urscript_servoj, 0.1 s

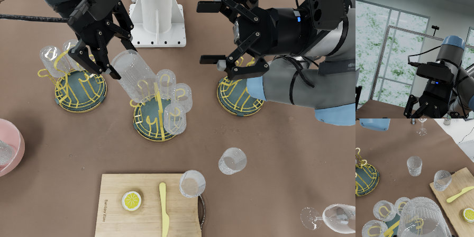R joints 53 -43 111 -94 127 5, 530 -80 421, 19 41 -89, 88 -48 -3, 67. L joints -60 -143 -68 -213 -127 -63, 565 53 542, -1 -100 0, -97 1 25, 88. Camera 834 -16 815, -40 9 -91, 7 100 7
servoj([0.9308, -0.7561, 1.9352, -1.6361, 2.2201, 0.0875]) # right
rq_move(60) # right
servoj([-1.0402, -2.4925, -1.1894, -3.7196, -2.2121, -1.1062]) # left
rq_move(0) # left

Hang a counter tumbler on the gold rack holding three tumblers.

servoj([0.7781, -0.6420, 1.9002, -2.0248, 2.1117, 0.0971]) # right
rq_move(177) # right
